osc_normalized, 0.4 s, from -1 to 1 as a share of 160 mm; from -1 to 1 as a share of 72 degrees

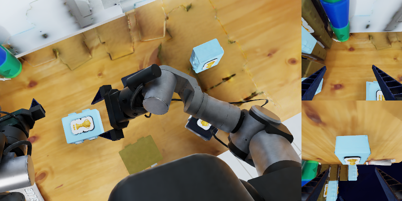R 323 109 100, 4 67 -74, -100 5 -1, 102. L 409 308 199, 71 6 -70, 8 -100 0, 103. Camera 167 -16 1016, 17 -6 -98, -31 -95 0

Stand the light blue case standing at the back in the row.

[-0.002, 0.050, -0.052, 0.033, 0.005, 0.019, -1.00, 0.000, 0.000, 0.000, 0.000, 0.000, 0.000, -1.00]
